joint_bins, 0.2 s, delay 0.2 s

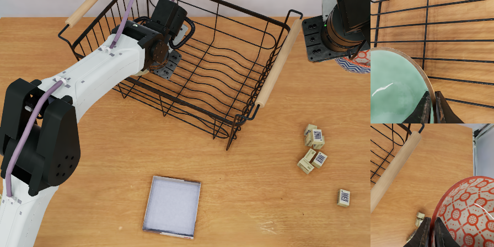R joints 16 98 108 -70 23 2, 406 -264 288, 54 -26 -80, 2 -95 32, 5. L joints -29 140 123 -43 -19 5, 544 60 78, 58 5 -81, -38 -86 -33, 6. Camera 0 -9 721, 49 0 -87, 0 -100 0

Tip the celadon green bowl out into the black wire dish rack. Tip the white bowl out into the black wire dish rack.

128 128 128 128 128 128 0 128 128 127 129 128 128 0
